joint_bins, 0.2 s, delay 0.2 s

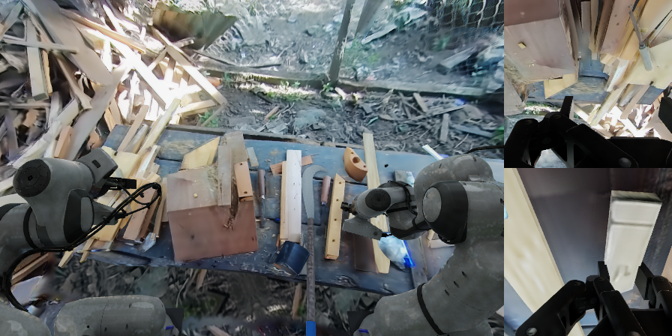R joints -9 17 2 -144 -105 176 113, 448 -367 24, 33 -10 -94, 28 96 0, 34. L joints 4 -62 7 -160 4 127 7, 352 443 400, 48 1 -88, 1 100 2, 89. Camera -88 31 1159, 55 2 -83, 2 -100 -1

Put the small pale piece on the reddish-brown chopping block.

128 109 128 113 183 129 73 0 128 128 128 128 128 128 128 255
